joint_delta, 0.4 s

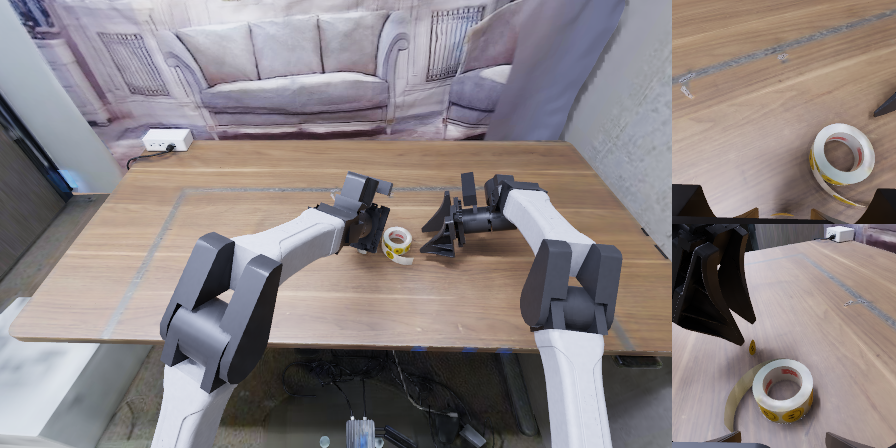R joints -7 159 142 -63 -70 -72, 548 -174 33, 18 92 -34, 96 -23 -12, 74. L joints -28 132 104 -14 -3 -2, 525 -20 53, 67 -30 -68, -41 -91 -1, 46. Camera 25 28 638, 69 2 -72, 1 -100 -1

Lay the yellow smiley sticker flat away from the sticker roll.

R495487515483491491501 L500500498501500500501
